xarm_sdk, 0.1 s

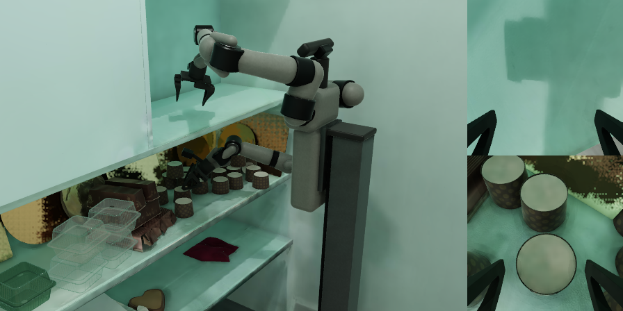R 476 100 77, 62 44 -66, 58 -81 0, 74. L 395 151 430, 29 2 -96, -66 -72 -22, 89. Camera -742 1469 858, 55 -76 -34, -81 -59 0
right.set_servo_cartesian([476.3, 99.5, 77.2, 179.8, -49.0, 35.7])
right.set_gripper_position(700)
left.set_servo_cartesian([395.2, 150.9, 429.7, -167.0, -11.3, -45.2])
left.set_gripper_position(842)

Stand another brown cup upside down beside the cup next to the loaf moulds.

right.set_servo_cartesian([478.9, 101.3, 78.2, 179.9, -49.3, 35.6])
right.set_gripper_position(711)
